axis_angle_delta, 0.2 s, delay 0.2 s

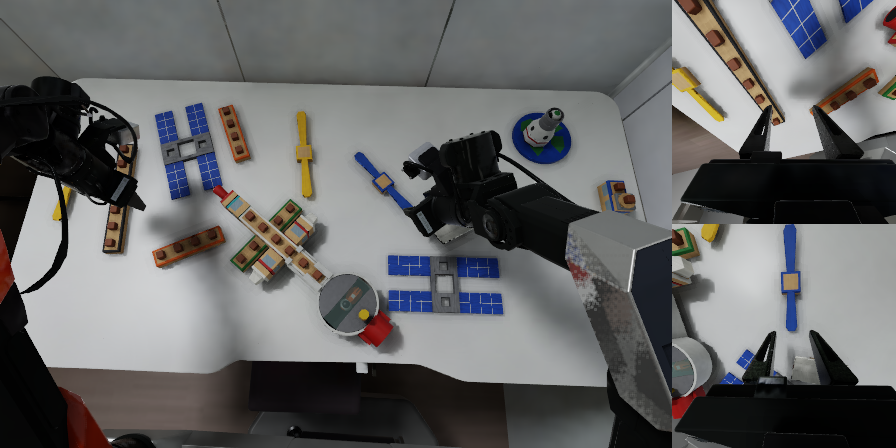R 437 -102 67, 37 34 -87, 69 -73 0, 42. L 396 399 82, 2 -6 -100, -30 -95 5, 53. Camera 178 23 690, 32 2 -95, 8 -100 0

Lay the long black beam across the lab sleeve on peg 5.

right position: 0.1 0.0 0.1; rotation: 0.33 -0.91 -0.26 0.2; gripper: 4.1
left position: 0.5 5.1 -1.4; rotation: 0.13 0.07 0.99 22.2; gripper: 5.4
